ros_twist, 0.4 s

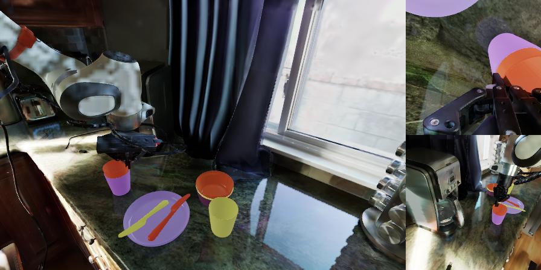R 454 120 103, 2 23 -97, -83 54 11, 3. Camera 217 -400 493, 67 58 -47, 66 -75 2

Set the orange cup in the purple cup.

twist: {linear: {x: 0.001, y: -0.001, z: 0.024}, angular: {x: -0.01, y: 0.02, z: 0.00}}
gripper: {position: 0.047}
